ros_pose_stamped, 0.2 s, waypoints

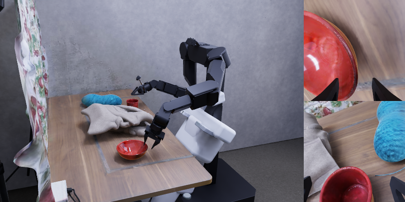R 440 -227 125, 93 0 -37, -12 -94 -31, 99. L 564 462 74, 34 -20 -92, -79 46 -40, 41. Camera 995 1684 793, -32 -88 -34, -94 35 0
right_pose: {position: {x: 0.4396, y: -0.2268, z: 0.1249}, orientation: {x: -0.816, y: 0.140, z: -0.552, w: 0.096}}
right_gripper: {position: 0.0994}
left_pose: {position: {x: 0.5640, y: 0.4620, z: 0.0743}, orientation: {x: -0.487, y: 0.849, z: -0.176, w: 0.102}}
left_gripper: {position: 0.0407}

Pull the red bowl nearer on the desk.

left_pose: {position: {x: 0.5651, y: 0.4632, z: 0.0679}, orientation: {x: -0.488, y: 0.849, z: -0.176, w: 0.100}}
left_gripper: {position: 0.0403}
